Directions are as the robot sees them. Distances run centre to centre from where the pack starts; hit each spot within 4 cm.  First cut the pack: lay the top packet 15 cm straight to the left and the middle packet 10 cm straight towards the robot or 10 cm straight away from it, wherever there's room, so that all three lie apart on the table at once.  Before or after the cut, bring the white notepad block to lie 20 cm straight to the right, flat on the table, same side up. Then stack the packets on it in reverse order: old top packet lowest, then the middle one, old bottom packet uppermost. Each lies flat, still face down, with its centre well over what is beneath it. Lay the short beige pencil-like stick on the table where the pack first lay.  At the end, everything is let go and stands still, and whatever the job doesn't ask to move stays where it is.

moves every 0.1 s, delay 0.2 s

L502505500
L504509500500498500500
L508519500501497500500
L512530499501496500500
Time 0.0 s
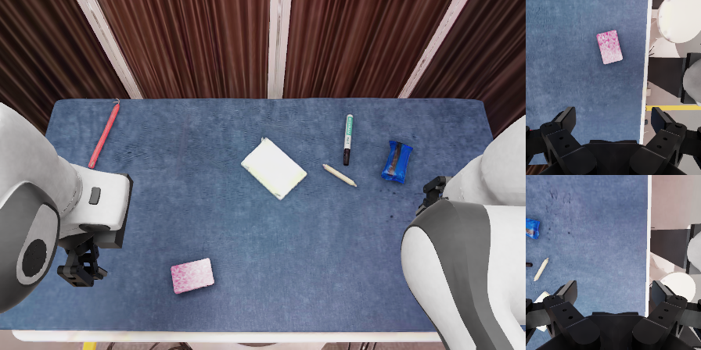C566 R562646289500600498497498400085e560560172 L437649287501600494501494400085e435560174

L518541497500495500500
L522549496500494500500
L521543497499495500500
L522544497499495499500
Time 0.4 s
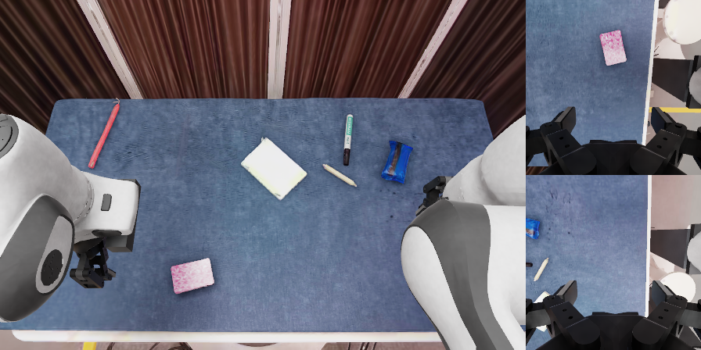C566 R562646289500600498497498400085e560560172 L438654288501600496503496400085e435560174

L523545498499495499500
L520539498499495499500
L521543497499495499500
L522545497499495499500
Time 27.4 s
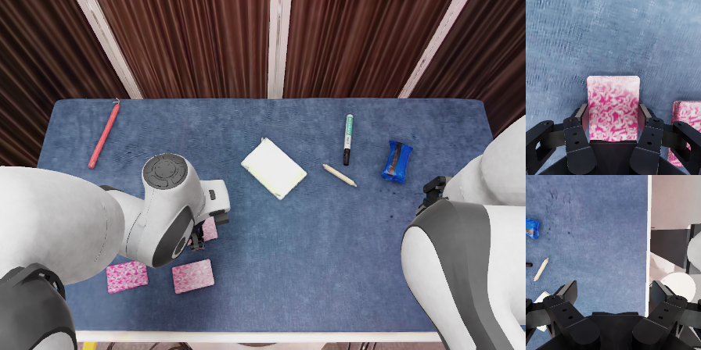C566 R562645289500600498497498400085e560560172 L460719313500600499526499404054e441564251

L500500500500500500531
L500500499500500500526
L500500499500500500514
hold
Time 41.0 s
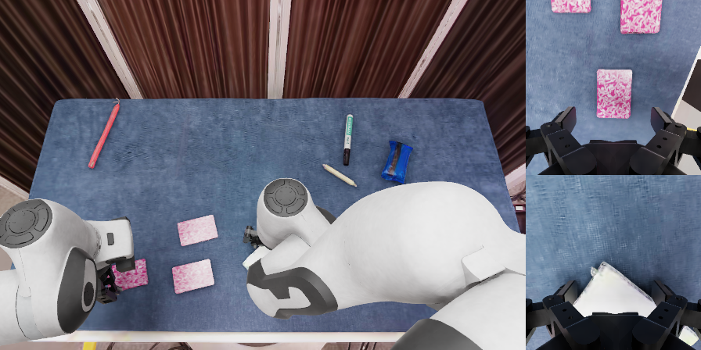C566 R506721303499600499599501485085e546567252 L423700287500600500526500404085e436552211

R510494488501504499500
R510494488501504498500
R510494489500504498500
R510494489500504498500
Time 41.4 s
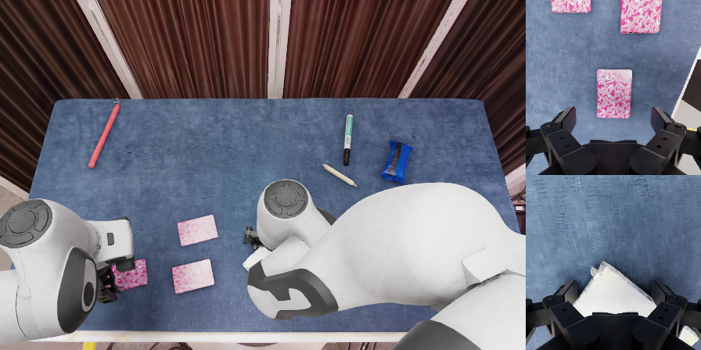C566 R506721303499600499599501485085e546567251 L423700287500600500526500404085e436552211

R510494489500504498500
R510494489500504498500
R510494489500504498500
R510494489500504498500
R510494489500504498500
R510494490500503499500
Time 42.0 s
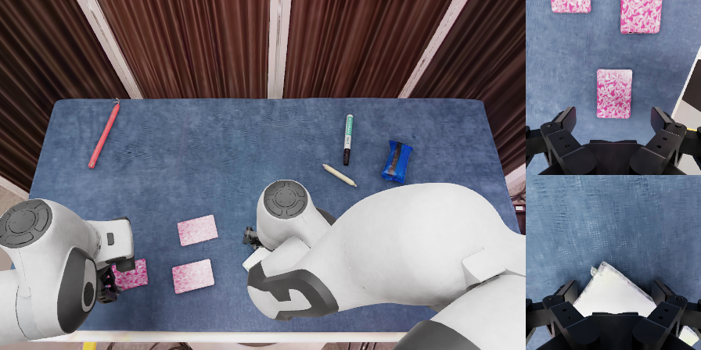C566 R506721303499600499599501485085e546566251 L423700287500600500526500404085e436552211

R508495493
R505496497
R503498500
R502499501
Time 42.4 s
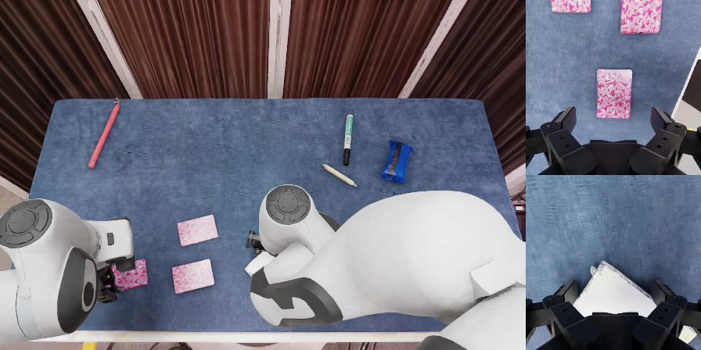C566 R508720300500600499599500483085e546565249 L423700287500600500526500404085e436552211

R502500501
hold
hold
hold
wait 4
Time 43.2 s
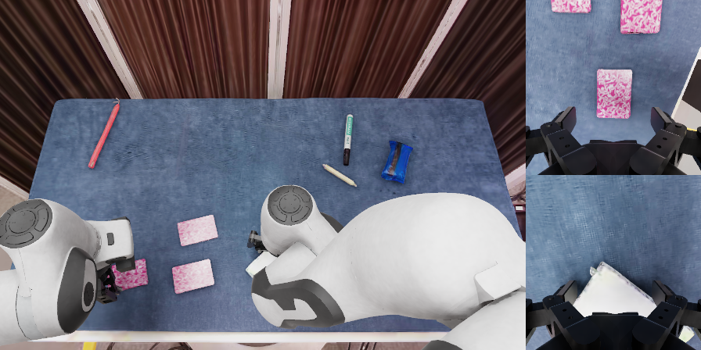C566 R509720300500600500598500482085e546565248 L423700287500600500526500404085e436552211

hold
R499495500
R499490500
R499479500
R500470499
R505460498
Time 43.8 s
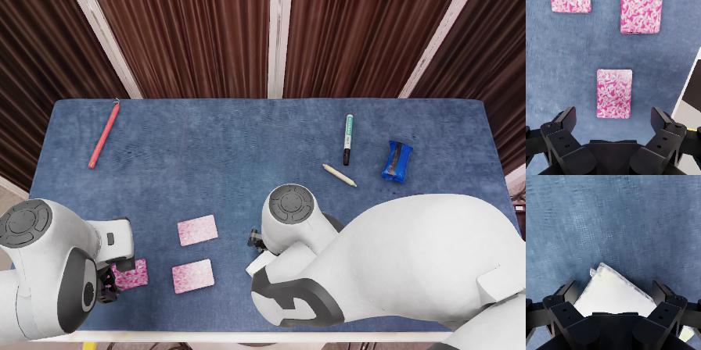C566 R508719301499600500598501480085e547564247 L423700287500600500526500404085e436552211

R511452498
R513457498
R520459498
R525461497
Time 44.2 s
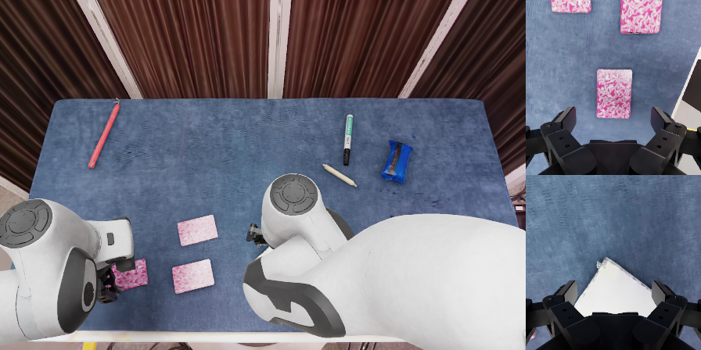C566 R508710301499600500598501480085e548560240 L423700287500600500526500404085e436552211

R527465497
R533467498 L500504500
R537469498 L500508500
R538473498 L500510500
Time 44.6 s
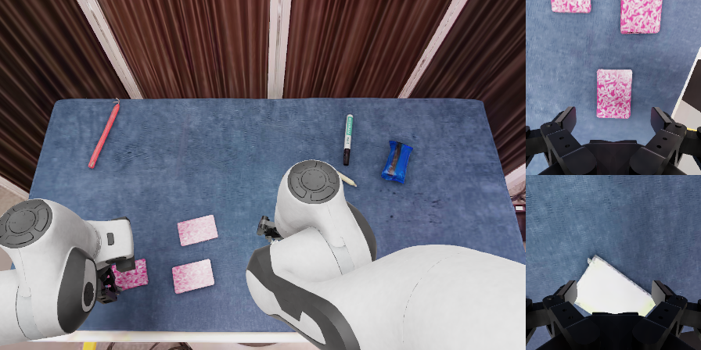C566 R515697301499600500598501480085e552555226 L423700287500600500526500404085e435552212

R542477499 L500514500
R544480499 L499517500
R543483499 L499518500
R544484499 L499520500
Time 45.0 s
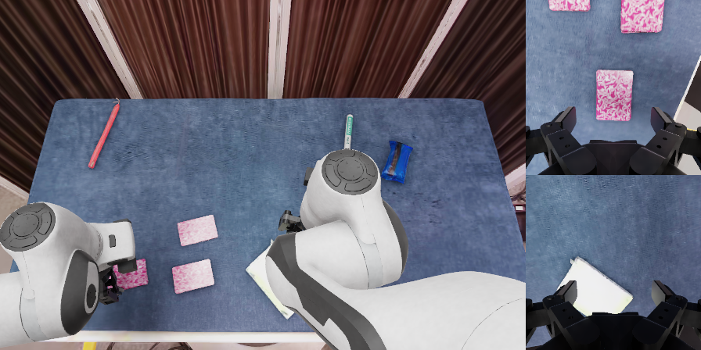C566 R526690302499600500598501481085e554553216 L423703287500600501526501404085e435553215

R545483499 L499520500
R543484499 L499519501
R544483499 L499519502499501500500
R545483500 L499519503
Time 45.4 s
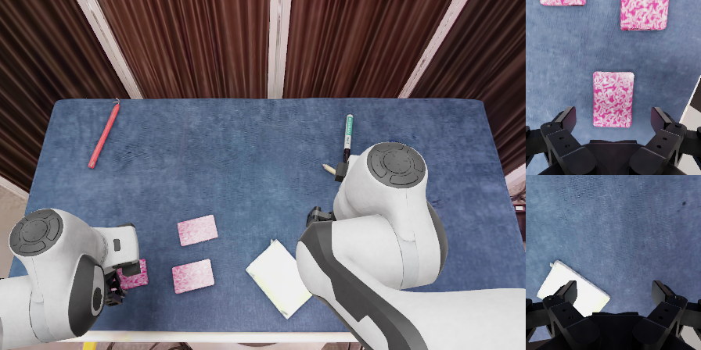C566 R539685302499600500598501480085e557552209 L423709286500600501527501404085e433554222

R544484500 L498518504
R546484500500497498500 L498516505
R548484500500497497500 L498514506
R546484499499497497500 L498512507
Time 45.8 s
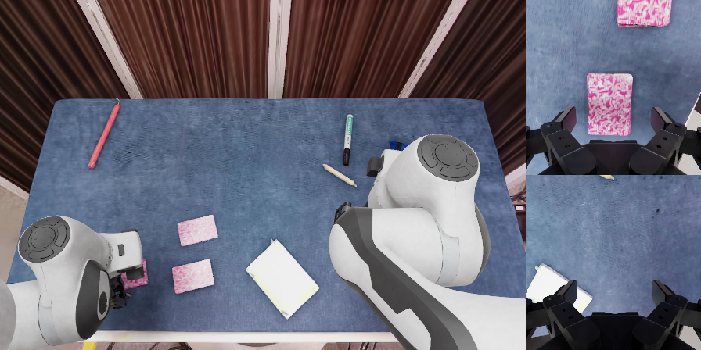C566 R551681303498600500598502480085e559552205 L423714285500600500527500404085e432555230

R544485499499497496500 L497509507
R539487500499497496500 L498507507
R534488501499497496500 L498505507
R529489502498497496500 L498504507
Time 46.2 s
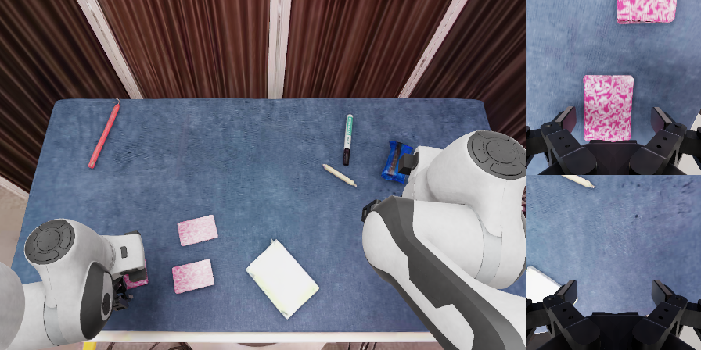C566 R562677303497600501598504480085e560552201 L423717285500600500527500404085e431557235

R522491502498497496500 L498503507
R520491503498497496500 L498502507
R520492503498497496500 L498502507
R521492503498496496500 L498502507
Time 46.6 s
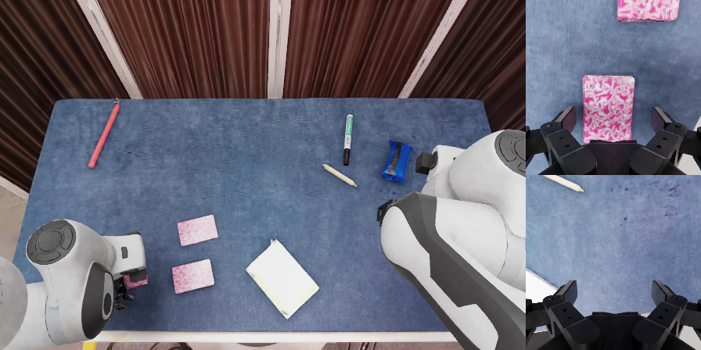C566 R567676302496600502598504479085e560553200 L423718285500600500527500404085e431558237

R522492503498497496500 L499502507500503500500
R521492503498497496500 L499502507
R520492502498497496500 L499502507
R520492502498497496500 L499502507
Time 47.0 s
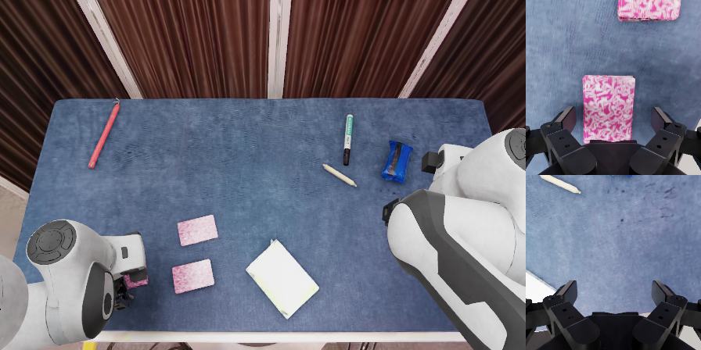C566 R570675303496600502598504479085e560553200 L423719285500600500527500404085e431558237

R518492502498497496500 L499502507
R516493502498497496500 L499501507
R514493502498497496500 L499501507
R513494502497497495500 L499500507
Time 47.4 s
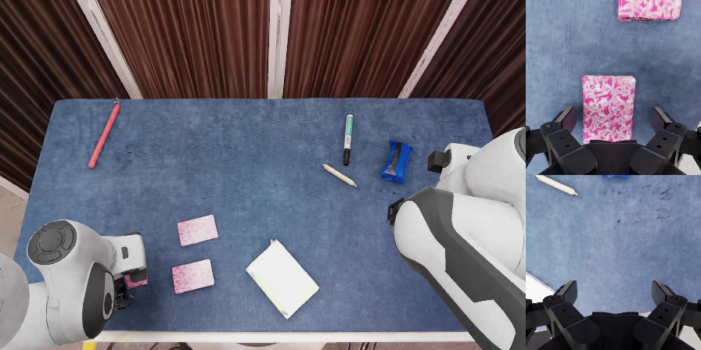C566 R572674303496600502598504479085e561553199 L423719285500600500527500404085e431558238

R513494502497497495500 L499500507
R513494502498497496500 L499500507
R513494503498497496500 L499500507
R512495503498497496500 L499500506
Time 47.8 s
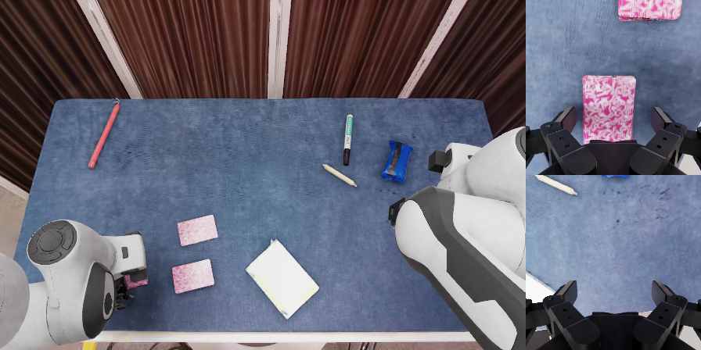C566 R572674303496600502598504480085e561553199 L423719285500600500527500404085e431558238

R512495503498497496500 L499501505
R512495502498497496500 L499501503
R512495502498497496500 L498501501
R512495502498497496500 L498501501
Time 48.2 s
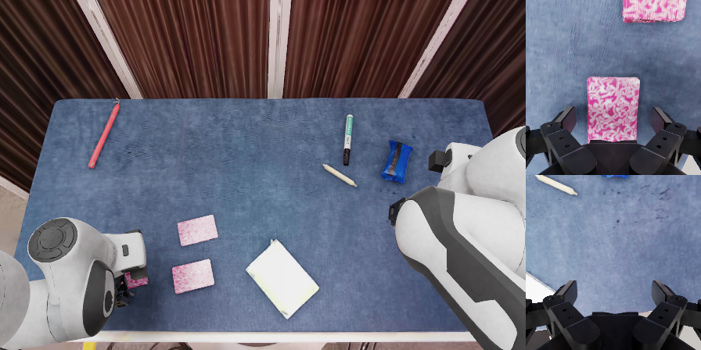C566 R572674303496600502598504480085e561553199 L423719286500600500526500404085e431558238

R512495502498497496500
R512495502498497496500 L498500501
R511495503498498497500
R508497503
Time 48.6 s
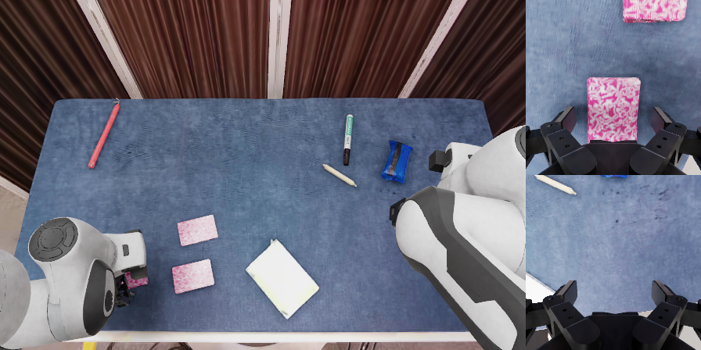C566 R573674303498600501598503481085e561553199 L423719286500600500526500404085e431558238

R504499502
R502501501
R501502501 L498500501
R501502501
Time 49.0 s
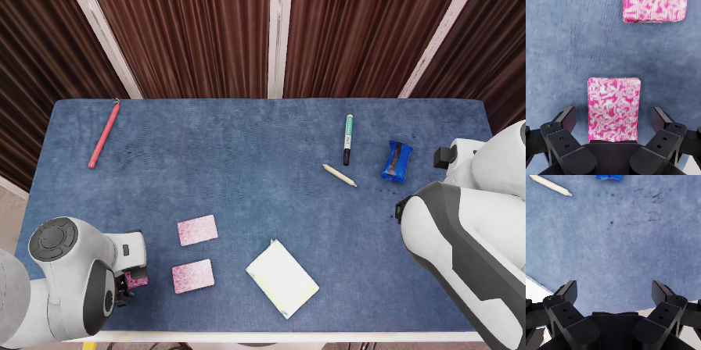C566 R575672303499600501598501481085e561553199 L423719287500600500526500403085e430558239

R501502501
R501502501
R501502501
R501502501
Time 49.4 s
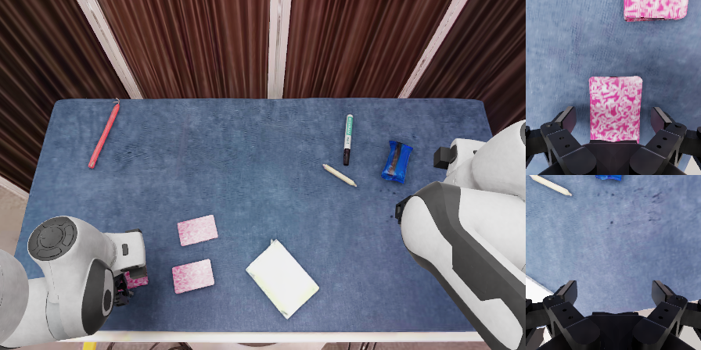C566 R575672303499600500598501482085e561553199 L423719287500600501525501403085e430558239

R500502501
R500502502
R500502502
R500502502 L500500499500500500460
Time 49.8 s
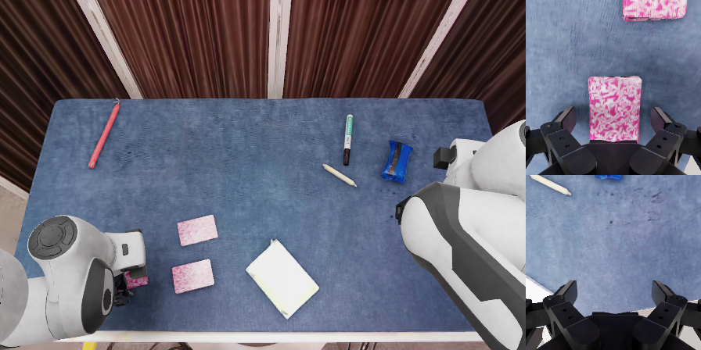C566 R575672303500600500598500482085e561553199 L423719287500600500525500403085e430558239

R500502502 L500500499500500500460
R500502502 L500500499500500500460
R500502501 L500500499500500500460
R500502501 L500500500500500500460
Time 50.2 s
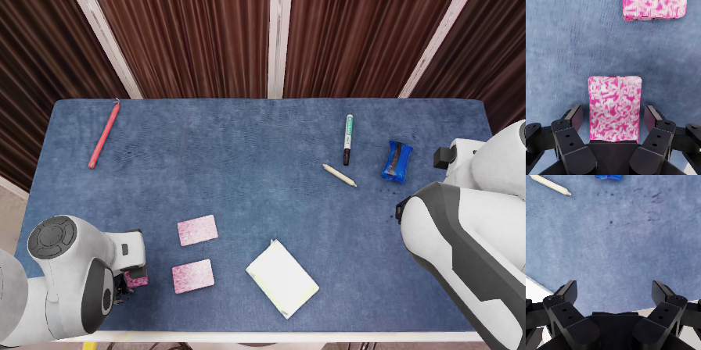C566 R575672303500600500598500482085e561553199 L423719287500600500524500403063e430558239

R500502501 L500500499500500500460
R500502501 L500500499500500500460
L500500499500500500460
hold
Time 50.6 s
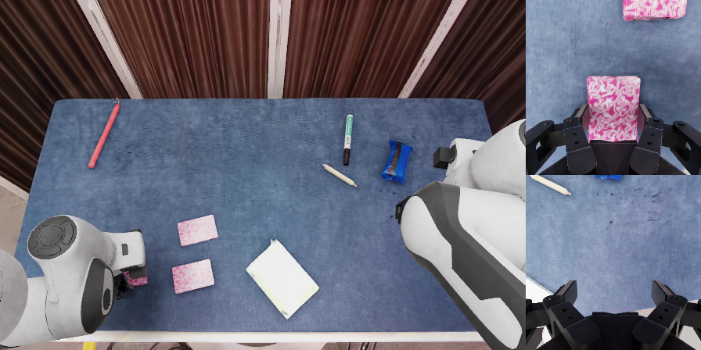C566 R575672303500600500598500482085e561553200 L423719287500600500524500403053e430558239

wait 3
L501495499
L501490499
L505480499
L509470499
L521464501
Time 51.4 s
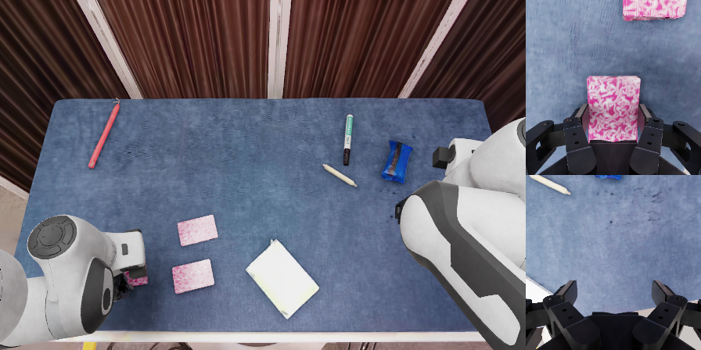C566 R575673303500600500598500482085e561553200 L423719287500600499524499403053e430558238

L532461501
L533466499503497500490
L541474496503496500490
L546481493502496500490
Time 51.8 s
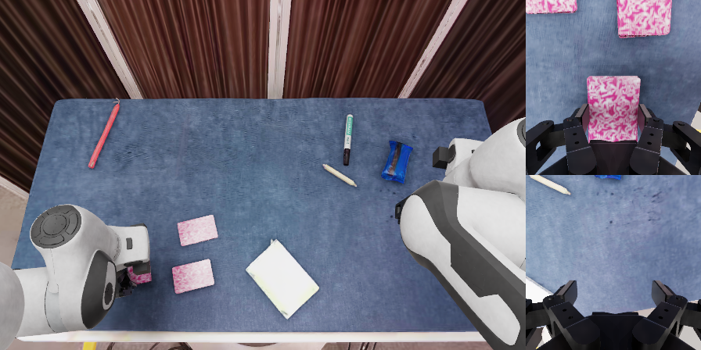C566 R575673303500600500598500482085e561553200 L426714288500600498521498402053e433556231

L551485492501496500490
L539489493501496500490
L539490494502496499490
L540491495502495499490
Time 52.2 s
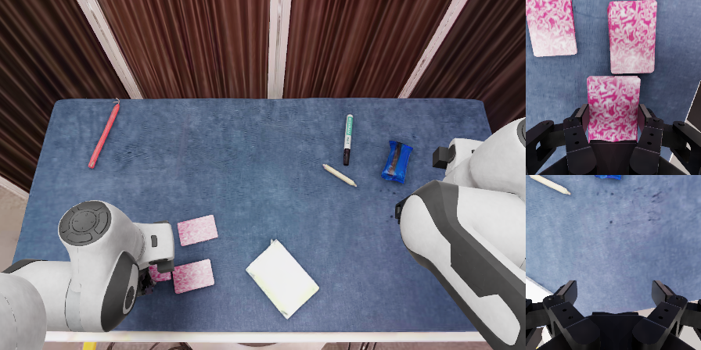C566 R575673303500600500598500482085e561553200 L440709288499600498521498402053e437554224

L546492495502495499490
L538492496502495500490
L540492498502496499490
L542492500502496499490
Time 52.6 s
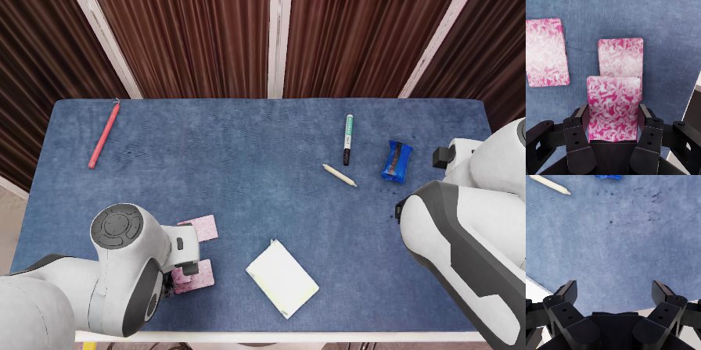C566 R575673303500600500598500482085e561553200 L451708287499600498521498402053e440554223

L548492500501496499490
L539494500501496499490
L542495499500496499490
L544497499500496499490
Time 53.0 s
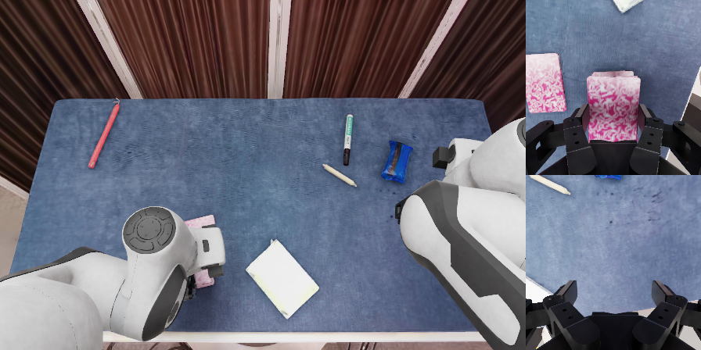C566 R575673303500600500598500482085e561553200 L462707287499600500521500402053e443554222

L549499499500496499490
L540500499499496499490
L542501499499497499490
L543502500499497500490
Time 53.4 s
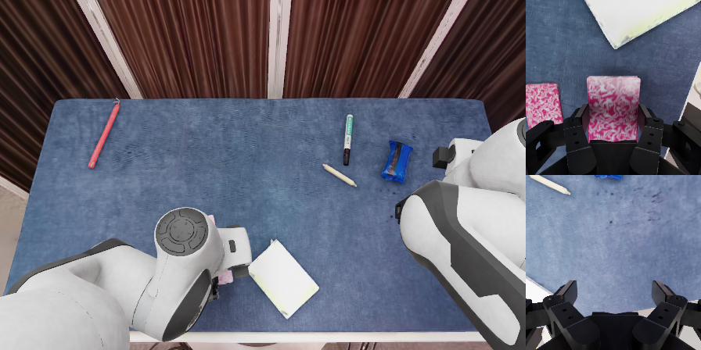C566 R575673303500600500598500482085e561553200 L473706287500600501522501402053e445554223

L549501500499497500490
L540501499499497500490
L542503499499497499490
L543504499500497500490
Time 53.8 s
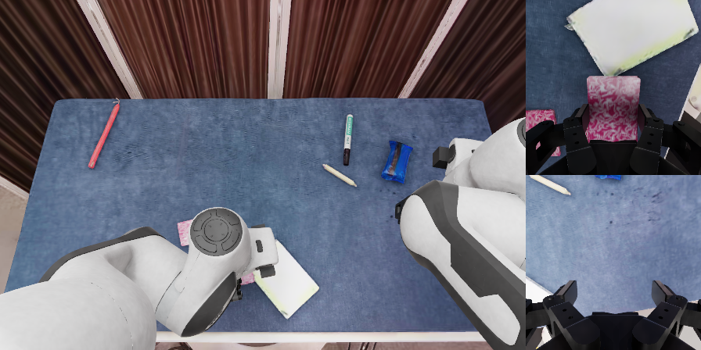C566 R575673303500600500598500482085e561553200 L483706287500600500522500402053e446555225

L543505499500497500490
L545508498499497500490
L542510498499497500490
L536511499499497500490
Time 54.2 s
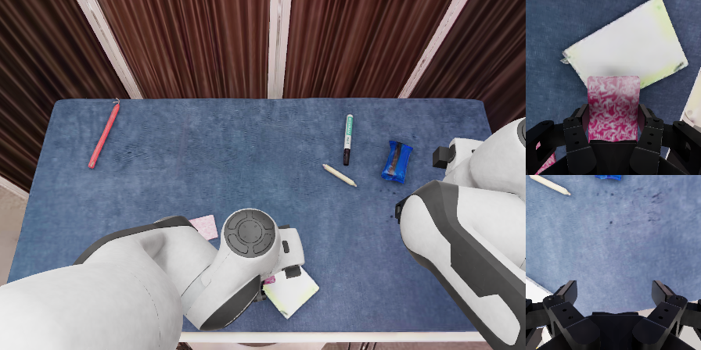C566 R575673303500600500598500482085e561553200 L496707287500600501522501403053e449557231

L528514500499497500490
L521515501499497500490
L515514501500497500490
L512511501500497500490
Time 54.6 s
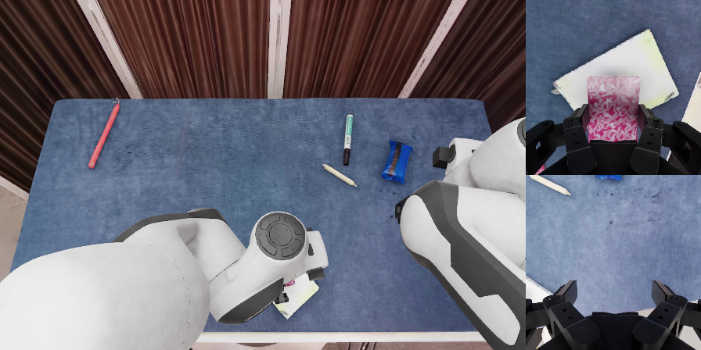C566 R575673303500600500598500482085e561553200 L505710286500600500522500402053e451559237

L510510501501497500490
L509509502501497499490
L508509502501497499490
L508509501501497499490
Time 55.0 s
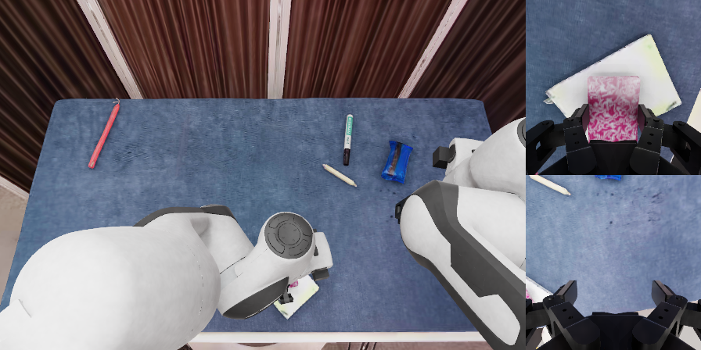C566 R575673303500600500598500482085e561553200 L507713286499600499522499403053e453561241

L507508501501497499490
L507506501502497499490
L507505501502497499490
L507503501502497499490
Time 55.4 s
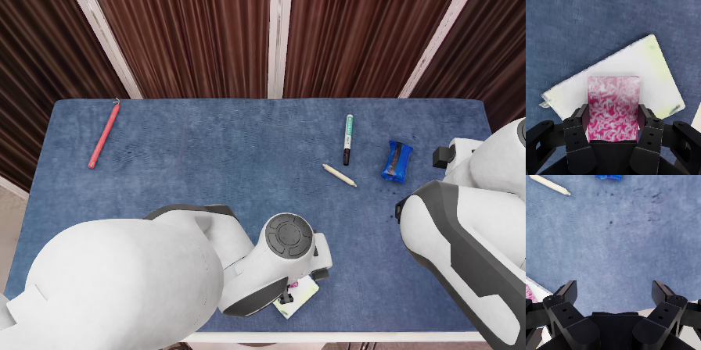C566 R575673303500600500598500482085e561553200 L507716286499600498523498403053e454563244

L507502501
L507502501
L507502501
L506502501
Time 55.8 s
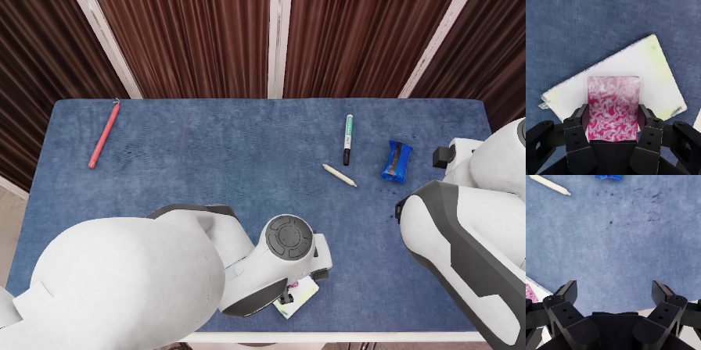C566 R575673303500600500598500482085e561553200 L507716286499600499523499403053e455563244

L504501500
L503501500
hold
hold
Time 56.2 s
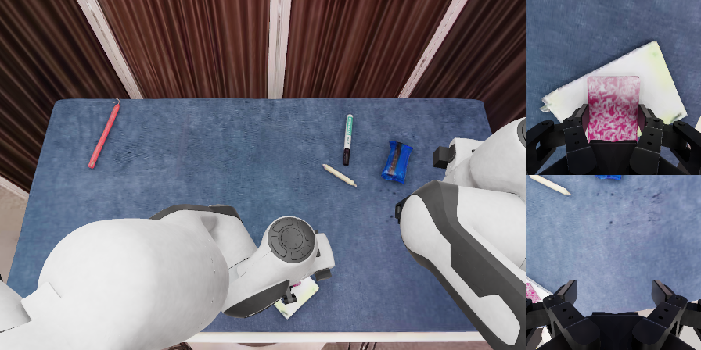C566 R575673303500600500598500482085e561553200 L509716287500600500525500403053e455563244

hold
hold
L500501499500501500532
L500501499500501500532
L500501499500500500532
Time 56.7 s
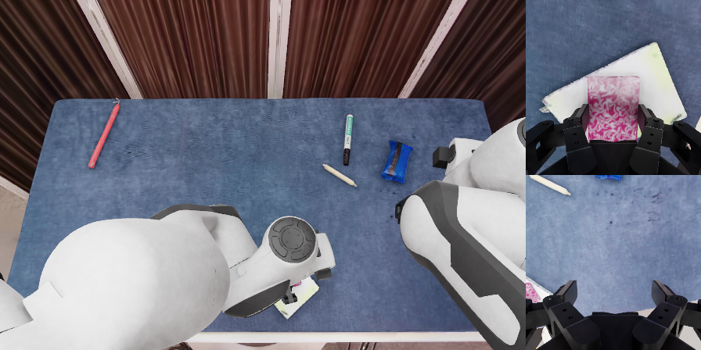C566 R575673303500600500598500482085e561553200 L509716287500600500525500403053e456564244

L500501499499500500526
L499499501500500500515
L499498501
L499496502
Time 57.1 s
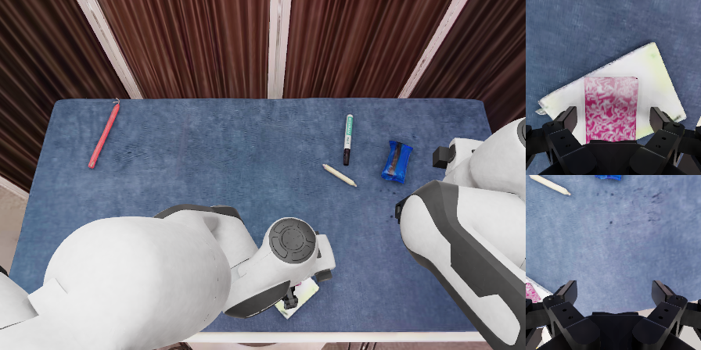C566 R575673303500600500598500482085e561553200 L509717286500600500525500403082e456564245

L498496501
L498496501
L498496501
L498496501
L498496501
L498496501
L498491501
L498486501
L493477503
L489468504
L476465509
